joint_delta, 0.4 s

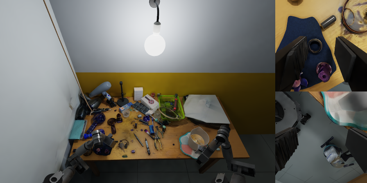R joints 130 -46 -70 -112 81 148 10, 281 -448 115, 0 1 -100, 66 -75 0, 72. L joints 37 89 -66 -108 -36 123 -40, 401 212 59, 24 -14 -96, -51 -86 0, 40. Camera -89 16 1133, 70 -1 -71, 1 -100 2

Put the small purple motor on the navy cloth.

R500500500500500500500499 L353545645691340410676499
